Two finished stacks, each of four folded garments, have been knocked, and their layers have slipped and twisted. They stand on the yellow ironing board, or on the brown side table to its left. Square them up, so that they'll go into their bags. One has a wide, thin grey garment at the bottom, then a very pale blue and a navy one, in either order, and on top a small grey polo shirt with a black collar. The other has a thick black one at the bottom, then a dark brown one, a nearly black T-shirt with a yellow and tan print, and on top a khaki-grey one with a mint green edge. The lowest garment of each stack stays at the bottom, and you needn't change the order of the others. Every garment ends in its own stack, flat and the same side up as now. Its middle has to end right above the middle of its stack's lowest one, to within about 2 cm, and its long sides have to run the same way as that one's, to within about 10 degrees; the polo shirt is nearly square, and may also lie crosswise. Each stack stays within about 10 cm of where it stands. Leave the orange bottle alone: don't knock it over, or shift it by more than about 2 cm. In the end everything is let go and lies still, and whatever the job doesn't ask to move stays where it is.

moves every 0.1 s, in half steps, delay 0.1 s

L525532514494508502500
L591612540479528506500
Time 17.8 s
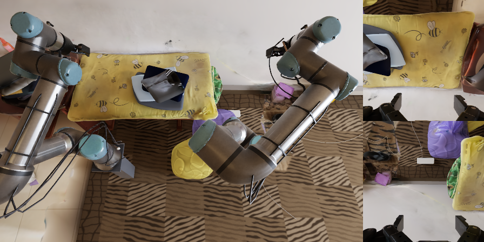C565 R611671412501587549400501501088 L382672416499588548400499501087

L676726553458556512500
L666712547460552512500
L632670530467542510500
L667730501456556513500
L627680494465544510500
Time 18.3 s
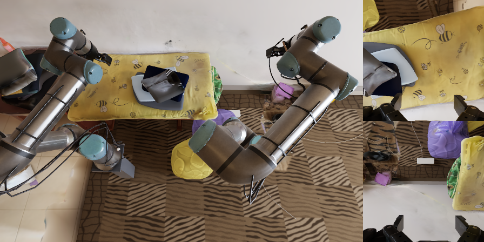C565 R611671412501587549400501501088 L400696422504594533402496522087

L667756459453562516500
L630704460462550513500
L636732429456556515500
L597672438468542511500
L580652437472538510500
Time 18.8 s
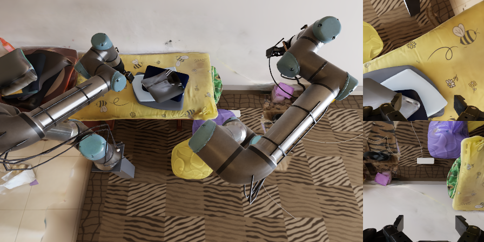C565 R611671412501587549400501501088 L424731417503600509414498550087

L551602454481526508500
L530564468487516506500
L515536481493508504500
L507518490496504501500
L503510495
